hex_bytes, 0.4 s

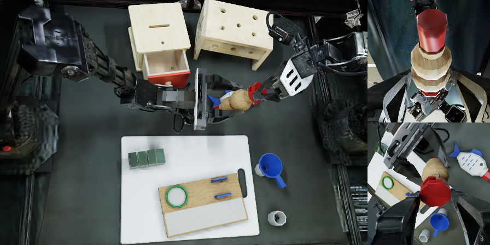R 285 627 307, -46 89 2, 66 33 68, 42. L 255 690 308, 100 -10 -2, 2 -1 100, 52. Camera 863, 16 93 33, 99 -17 0

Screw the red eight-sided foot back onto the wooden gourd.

8107FF80980080080085C8008008008008008005CF
